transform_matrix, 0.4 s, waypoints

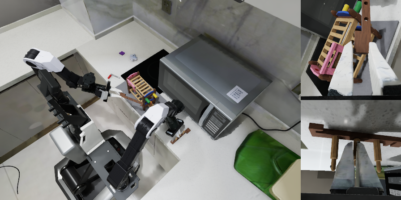R 399 -357 24, 10 -50 -86, 99 15 3, 8. L 269 -5 186, 67 -65 -36, -67 -31 -68, 21. Camera 37 -514 989, 35 39 -85, 74 -67 0
right matrix: -0.112 0.988 0.104 0.399 0.852 0.150 -0.502 -0.357 -0.512 0.032 -0.858 0.024; gripper: 0.008
left matrix: -0.329 -0.668 0.668 0.269 -0.690 -0.313 -0.653 -0.005 0.645 -0.675 -0.357 0.186; gripper: 0.021

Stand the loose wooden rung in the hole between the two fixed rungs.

right matrix: -0.113 0.988 0.103 0.400 0.850 0.150 -0.505 -0.357 -0.514 0.030 -0.857 0.023; gripper: 0.018
left gripper: 0.000
